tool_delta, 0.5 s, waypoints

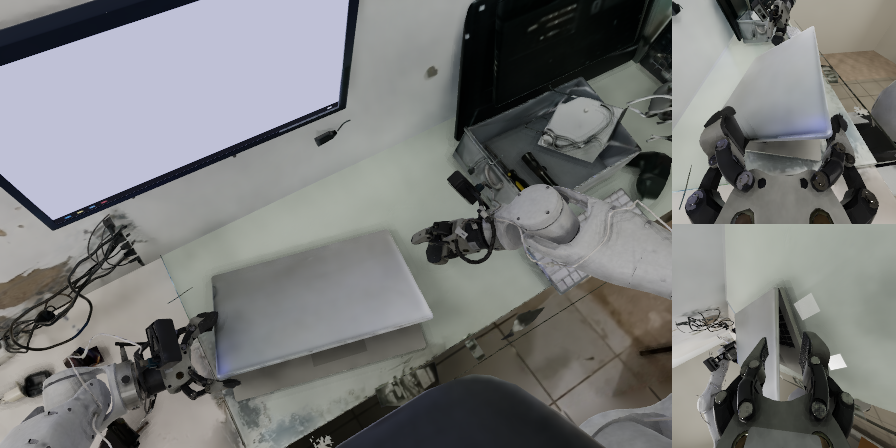R 172 843 367, -69 71 14, 69 70 -16, 45. L -183 809 159, 90 17 40, 40 0 -92, 110. Camera 914, 0 90 44, 100 0 0

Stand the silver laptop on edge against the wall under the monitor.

R500500500500500500501 L501474457505498485493
